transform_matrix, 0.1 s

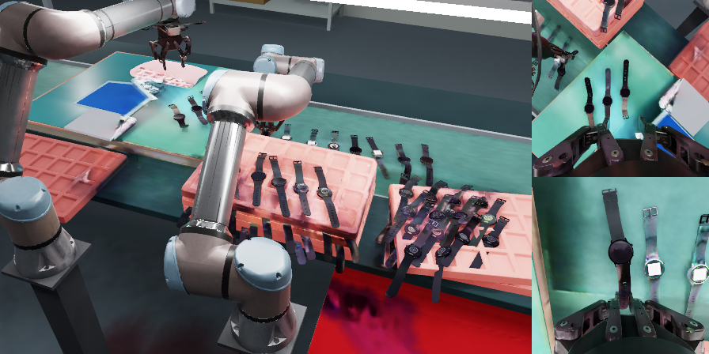R 733 -50 38, -28 -2 -96, 8 -100 0, 19. L 736 298 258, 0 0 -100, -67 75 0, 60. Camera -601 -525 940, 75 27 -61, 34 -94 0
right matrix: 0.956 0.081 -0.282 0.733 0.078 -0.997 -0.022 -0.050 -0.283 -0.001 -0.959 0.038; gripper: 0.019
left matrix: -0.746 -0.666 0.003 0.736 -0.666 0.746 -0.002 0.298 -0.001 -0.003 -1.000 0.258; gripper: 0.060

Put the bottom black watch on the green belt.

right matrix: 0.956 0.081 -0.282 0.733 0.078 -0.997 -0.022 -0.050 -0.283 -0.001 -0.959 0.026; gripper: 0.041
left matrix: -0.746 -0.665 0.004 0.736 -0.665 0.746 -0.002 0.298 -0.001 -0.004 -1.000 0.258
